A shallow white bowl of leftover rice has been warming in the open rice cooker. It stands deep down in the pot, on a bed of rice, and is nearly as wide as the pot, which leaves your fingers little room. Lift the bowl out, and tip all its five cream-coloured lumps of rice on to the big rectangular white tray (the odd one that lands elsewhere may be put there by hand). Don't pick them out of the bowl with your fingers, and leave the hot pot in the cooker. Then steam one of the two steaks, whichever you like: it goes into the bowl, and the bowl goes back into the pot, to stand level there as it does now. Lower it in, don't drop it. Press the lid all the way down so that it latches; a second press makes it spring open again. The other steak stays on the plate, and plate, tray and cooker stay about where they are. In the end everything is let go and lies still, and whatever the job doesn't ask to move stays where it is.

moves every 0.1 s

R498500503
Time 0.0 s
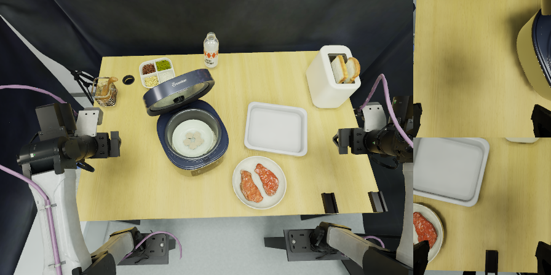C567 R600659317499589545600498505089 L420659315499589546600500503090

R491500511501498501500
R481501522501497503500
R467502536502495504500
R453501548504494506500
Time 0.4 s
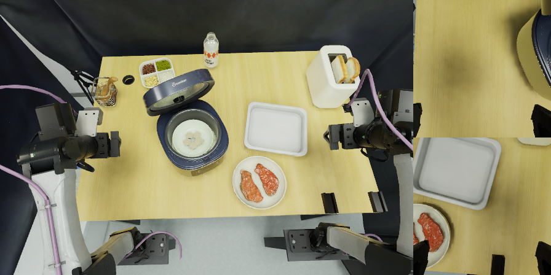C567 R593662323494590542599501511089 L420659315499589546600500503090

R438500554506493507500
R423501556506493509500
R407503553506493511500
R393506546506494512500
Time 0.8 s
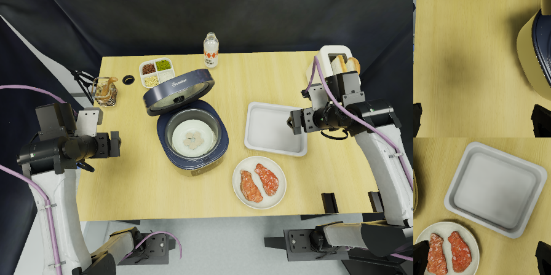C567 R565666337481589541597509525089 L420659315499589546600500503090

R382510535505494513500
R375512522504494514500
R373513509502495515500
R376514496501496515500
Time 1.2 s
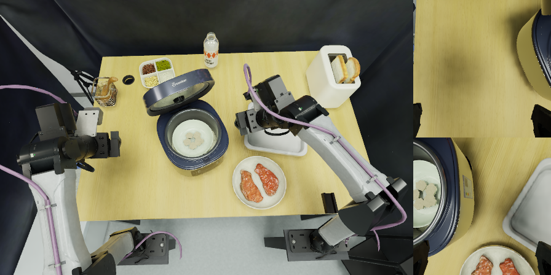C567 R524674339467587536591519538089 L420659315499589546600500503090

R383514485500497514500
R395513478500497513500
R412511477500498512500
R432507480500500510500
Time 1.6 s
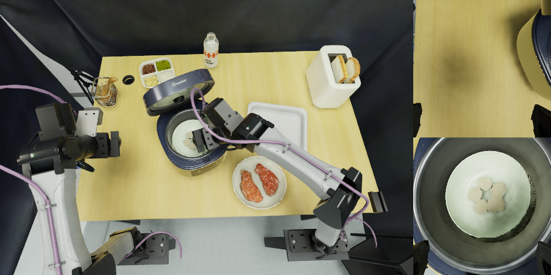C567 R492682327456585529585529544089 L420659315499589546600500503090

R455501490501502508500
R475495500502503506500
R488493506502503504500
R493493507503503503500
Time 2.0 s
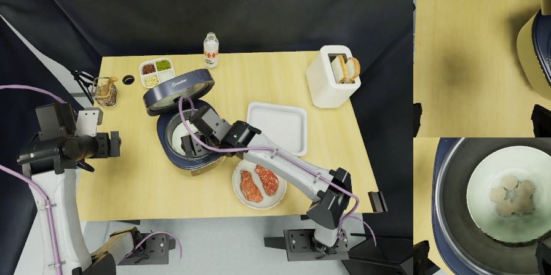C567 R485683324453583529584533544089 L420659315499589546600500503090

R494495507503502502500
R494497506502502502500
R494497505
R494497505
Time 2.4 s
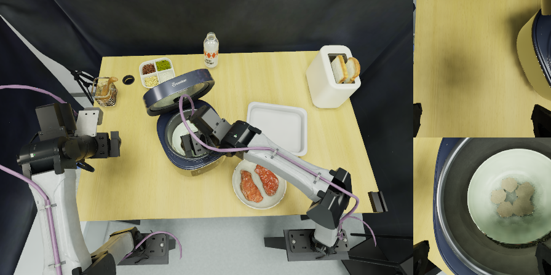C567 R485682325453583529584533543089 L420659315499589546600500503090

R494497505
R495497505
R495498504
R497498502
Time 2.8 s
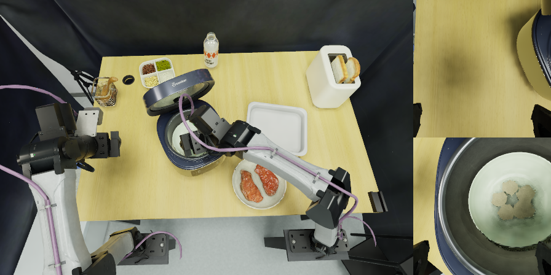C567 R484682325452582530584533543089 L420659315499589546600500503090

R497499502
R497499501
R497499501
R498499501
R498499501
R497499501
R498499501
R498499501
R498499501
R498499501
R489508503499494502481
R480516504497487504481
